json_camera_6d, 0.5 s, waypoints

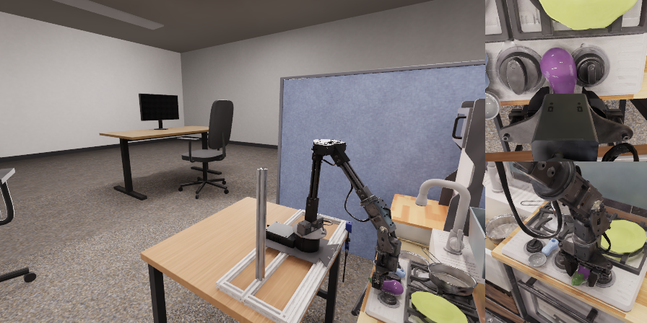R 366 321 631, 2 98 20, -64 17 -75, 37. Camera 477, 0 -98 -22
{"arm": {"position": [0.366, 0.321, 0.631], "rotation": [0.768, 0.116, -0.629, -0.640, 0.167, -0.750], "gripper": 0.037}}

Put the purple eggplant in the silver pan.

{"arm": {"position": [0.365, 0.330, 0.637], "rotation": [0.765, 0.141, -0.628, -0.643, 0.175, -0.745], "gripper": 0.037}}
